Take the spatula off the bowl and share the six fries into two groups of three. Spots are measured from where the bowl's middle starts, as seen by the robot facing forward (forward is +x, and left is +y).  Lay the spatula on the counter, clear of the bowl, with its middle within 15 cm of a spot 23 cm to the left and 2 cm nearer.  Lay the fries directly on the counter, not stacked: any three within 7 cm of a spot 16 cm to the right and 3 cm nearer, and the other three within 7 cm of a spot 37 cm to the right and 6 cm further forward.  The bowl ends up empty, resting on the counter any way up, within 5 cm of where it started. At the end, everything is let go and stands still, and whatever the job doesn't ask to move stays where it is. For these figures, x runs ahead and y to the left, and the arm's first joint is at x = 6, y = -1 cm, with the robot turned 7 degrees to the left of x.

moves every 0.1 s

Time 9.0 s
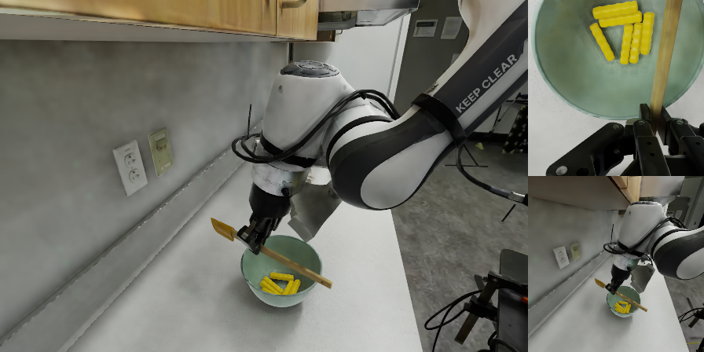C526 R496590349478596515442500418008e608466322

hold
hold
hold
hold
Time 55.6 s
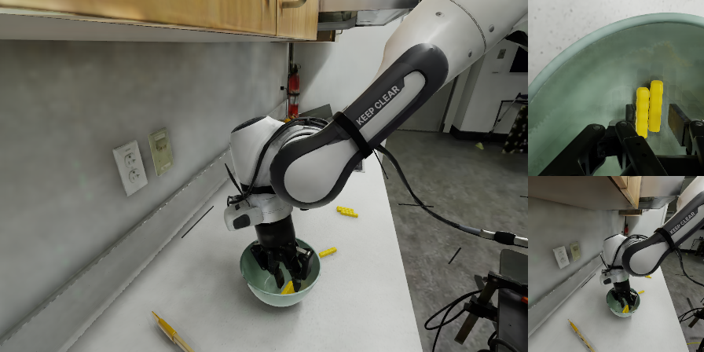C526 R514613346522597486583474450034e599484340

R501498499
R501498499
R502498498
R502498498
R502498498
R502498499
R502498499
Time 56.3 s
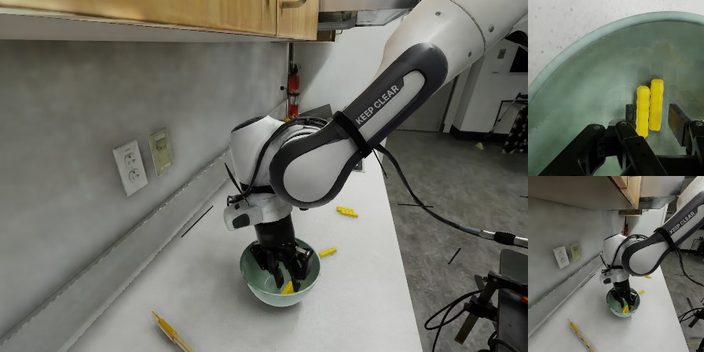C526 R514613346522597486583474450034e599484340

R502499499
R502499500
R502499500
R502499500
R502499500
R502499500
R502499500
R499503501
R496507502
R496509502
R496510501
R496511500
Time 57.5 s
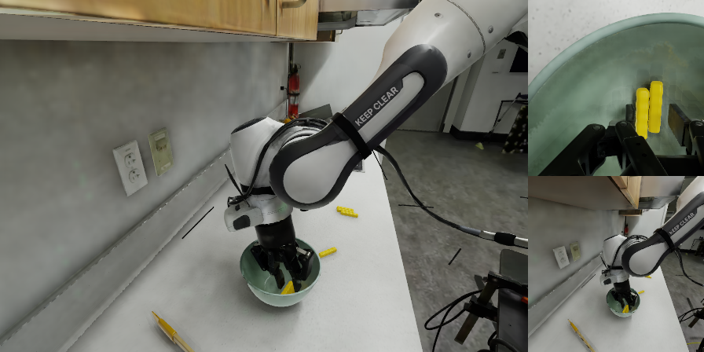C526 R514614346522596486583474450034e599485340

R495511500
R500510499
R505508498
R504507498500500501466
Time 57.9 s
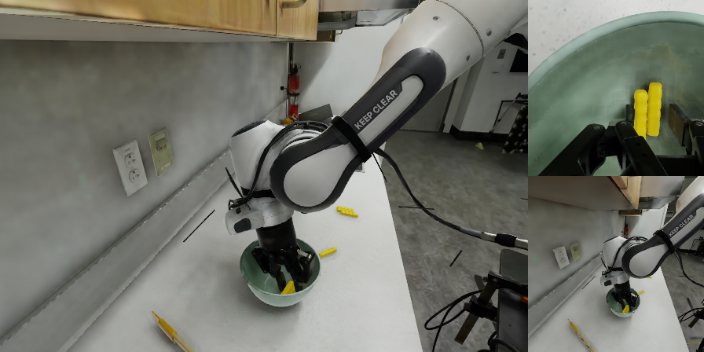C526 R515615345523596486582473450033e598485340

R503506499500500501466
R501505500500500502468
R500504501500500502477
R500504501500500502479
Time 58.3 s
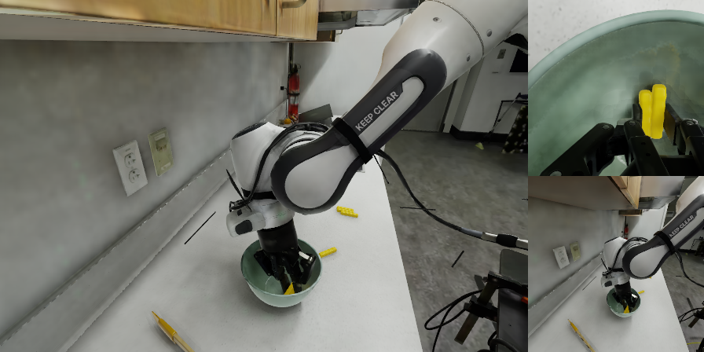C526 R516615345524596485582472451021e598485340

R500504501500500502479
R500504501500501502479
R500504501
R501504500
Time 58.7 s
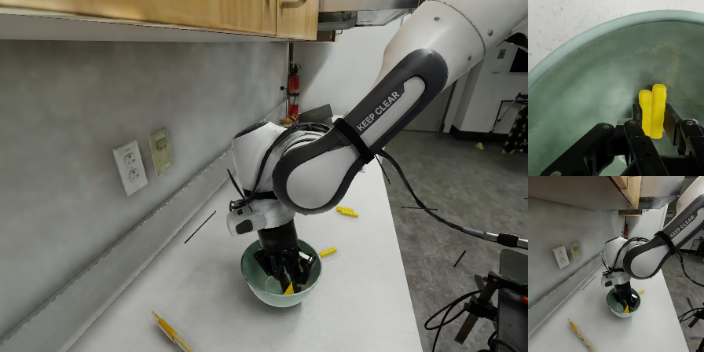C526 R515616345523596486583473451021e599485340

R501504500
R501504500
R502489501
R503474502
R499457506503500505490
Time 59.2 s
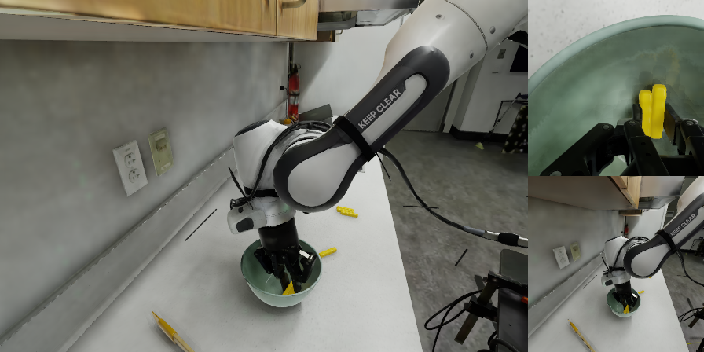C526 R515614346522597486583474450021e600483339

R495442509506500508490
R497436513509500513490
R500437515511500517490
R506455510508500513490
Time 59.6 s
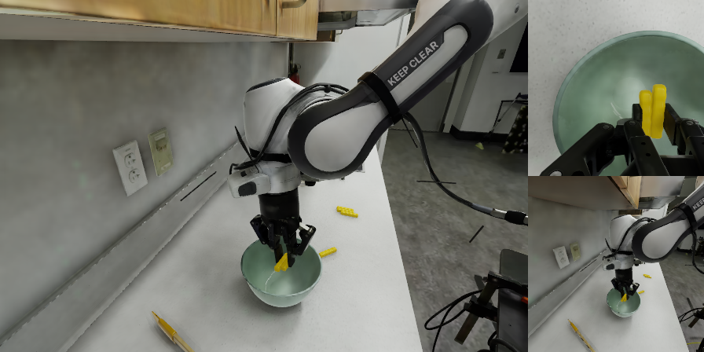C526 R512598351509599494585489448021e607473335

R510474504505500507490
R509488499502500503490
R503497496
R500499496
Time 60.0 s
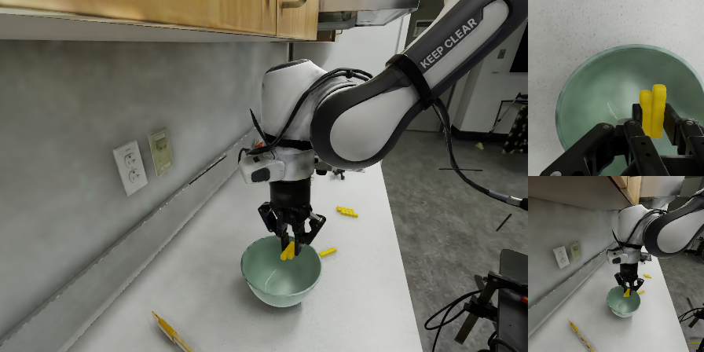C526 R515594352505600497585494448021e612467332

R498498497
R497497498
R498496499
R498497499
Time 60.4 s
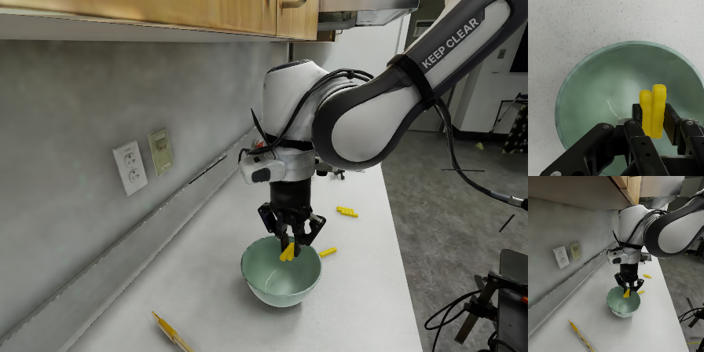C526 R514593351504600497585494448021e612467332

R499498500
hold
hold
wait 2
R514499506
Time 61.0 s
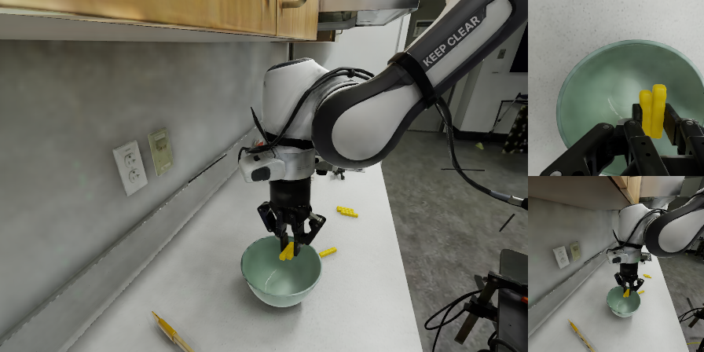C526 R514593351504600497585495448021e613467332

R527499512
R540498518
R535498515
R538497515502499501490
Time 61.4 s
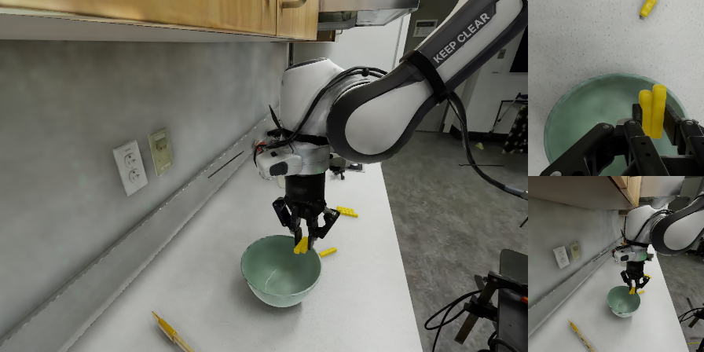C526 R523593356505600496585494448021e617464332

R539496513
R543496514502499502490
R535496511
R537498512
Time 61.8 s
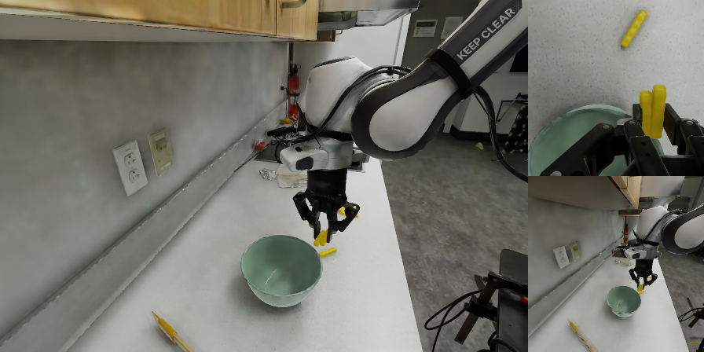C526 R534593361504600497585495448021e623460329

R538501513
R542504515501499502490
R532503512
R524515509
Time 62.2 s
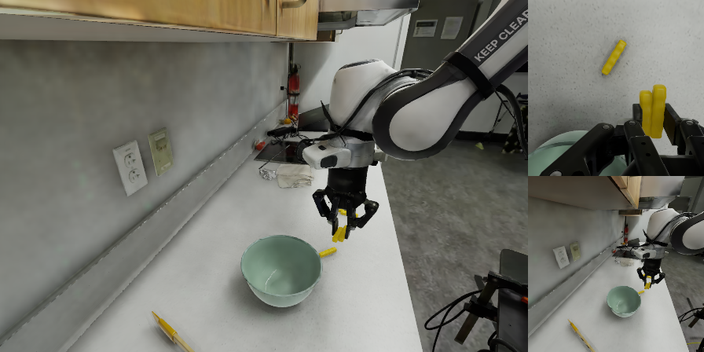C526 R544594365503600497585496447021e627457327

R516527505502499502490
R512538503502499502490
R508533503
R502535502
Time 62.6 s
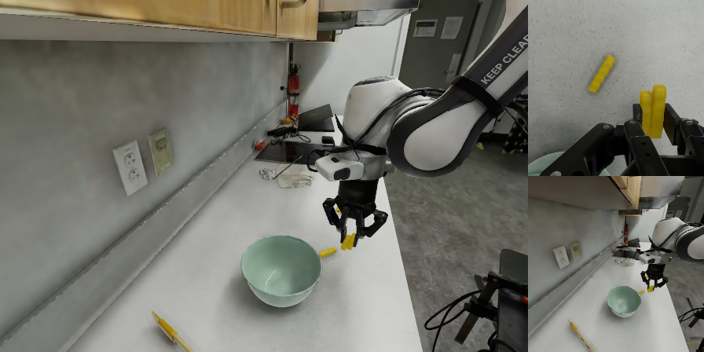C526 R550602366501600498585498448021e627458329

R496534502
R493533501
R493531500
R492527500
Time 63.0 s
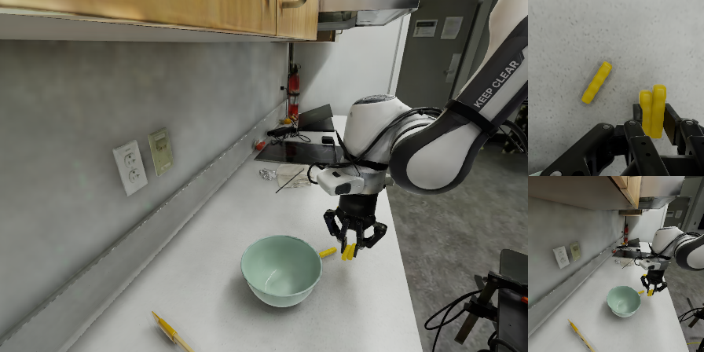C526 R551609366500600498586498448021e625461334

R492523501
R491519502501500501490
R491517503
R491516504
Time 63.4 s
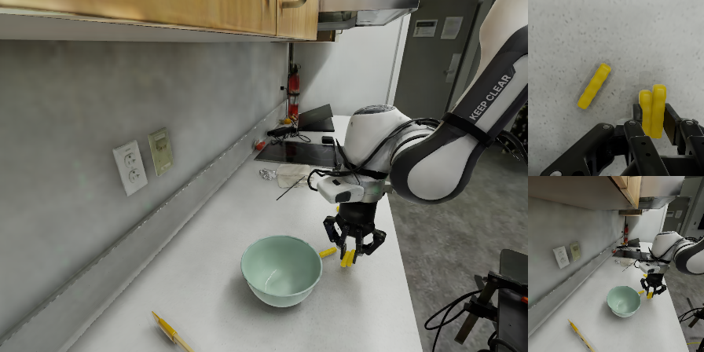C526 R551613366500600497586499448021e623463336

R492517503
R491517503
R491514502
R491511502
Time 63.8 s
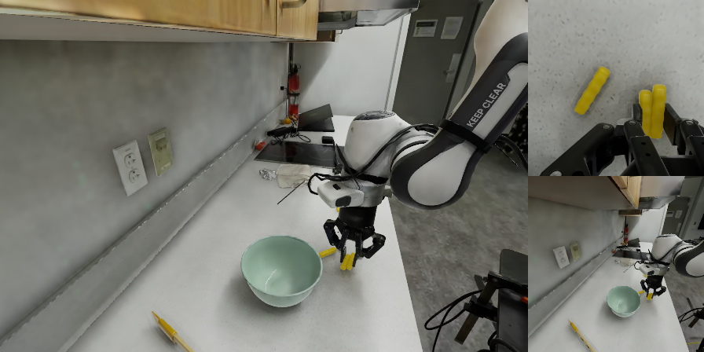C526 R551616366499600497586499449021e622464337

R491509503502501499514
R491507503502501499511
R491507503502500499511
R492507502501500500506
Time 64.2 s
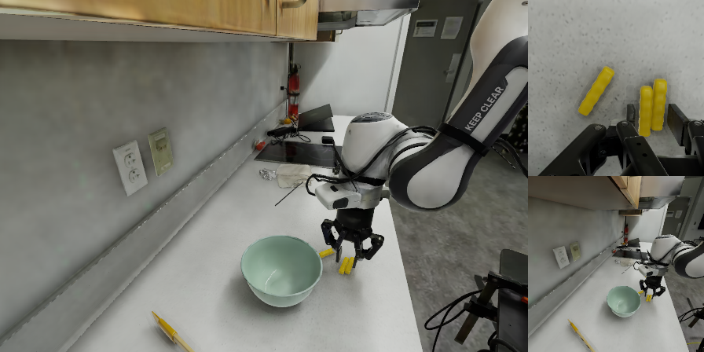C526 R549617366500600499586500448032e621465338

R495506501
R498504502
hold
hold
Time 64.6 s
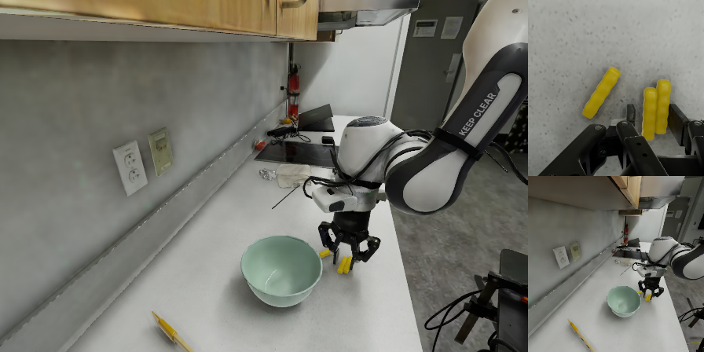C526 R548618367500600499586500448032e619467339

R500498500
R501497499
R501498499
R501498499
R501498499
R501498499
R501498499
R501498499
R501498499
R501498499
R501498499
R502498499
R502498499
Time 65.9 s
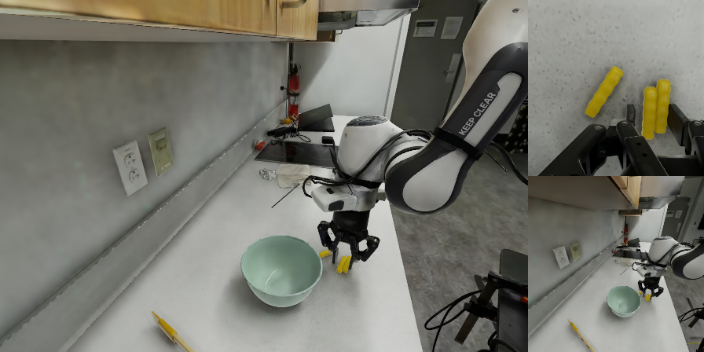C526 R548618367499600499586500448032e620467339

R502499499
R502500499
R502500499
hold
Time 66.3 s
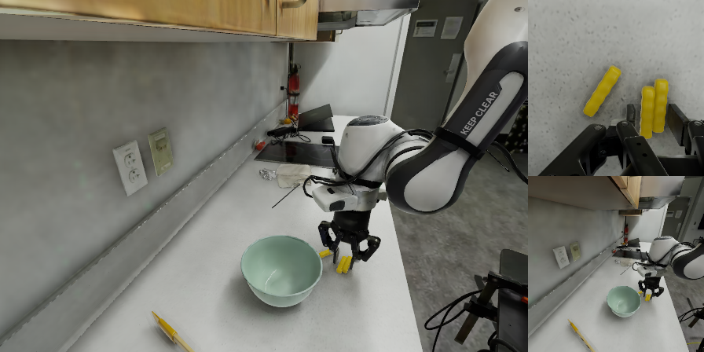C526 R548618367500600499586500448032e620466339

hold
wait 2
R502480500
R504461501
R515446501
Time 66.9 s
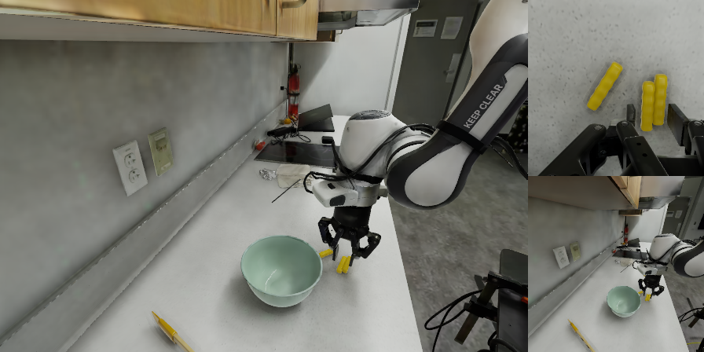C526 R548613367498600499585501447032e622464336

R527437502
R538436501
R545438500500498497500
R536457498500498498500
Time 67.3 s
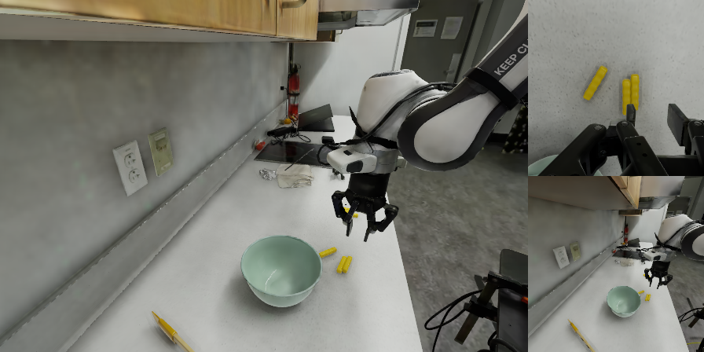C526 R555596368498600499585501447032e632455324

R524473497
R512488496
R505497495
R501500496498498499500
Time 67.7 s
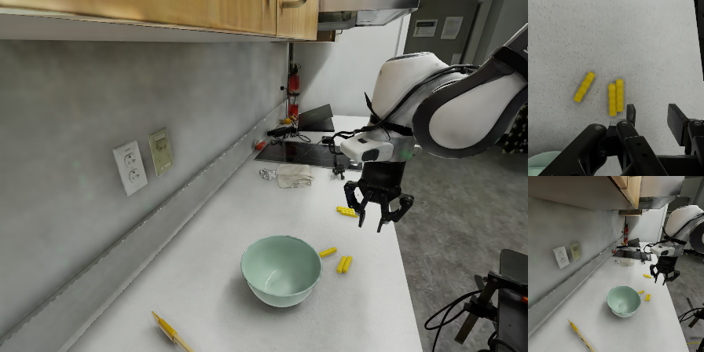C526 R560592368500600501585501447032e635452316

R499500498
R498499499
R497499500
R497498501
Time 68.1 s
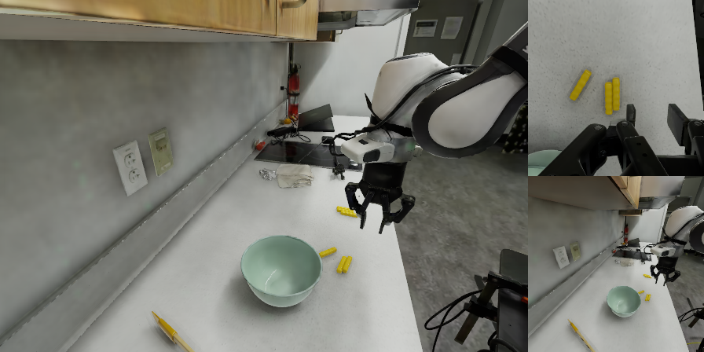C526 R561592367500600500586500448032e635452316

R497498501
R497499501
R498500501
hold
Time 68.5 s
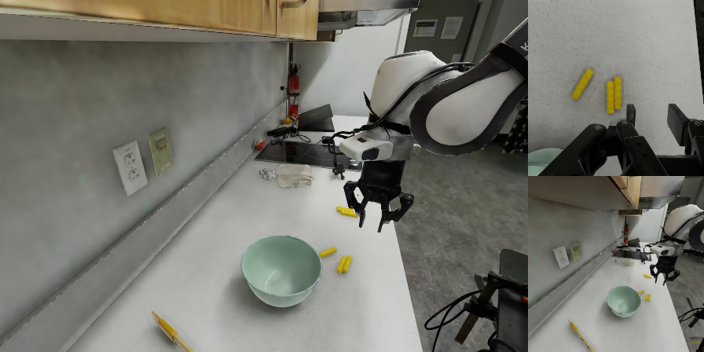C526 R560591367500600499586500449032e635452316

hold
hold
hold
hold
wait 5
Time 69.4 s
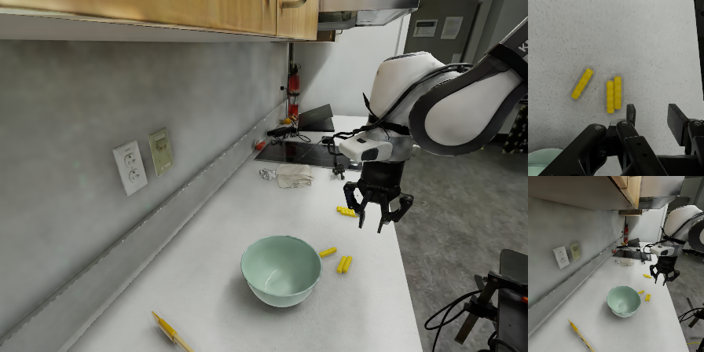C526 R560592367500600499586499449032e635452317

hold
hold
hold
hold
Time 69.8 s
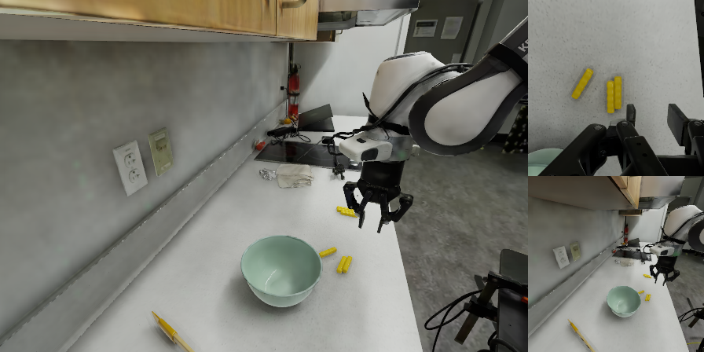C526 R560592367500600499586499449032e635452317

hold
hold
hold
hold
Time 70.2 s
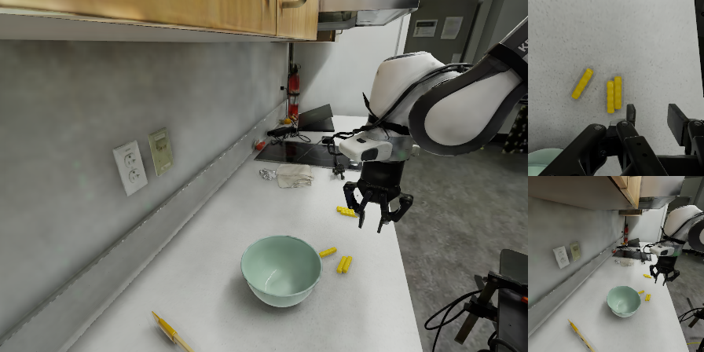C526 R560592367500600499586499449032e635452317

hold
hold
hold
hold
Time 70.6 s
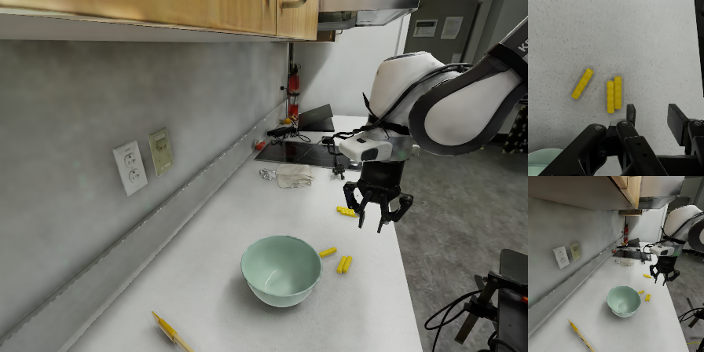C526 R560592367500600499586499449032e635452317

done
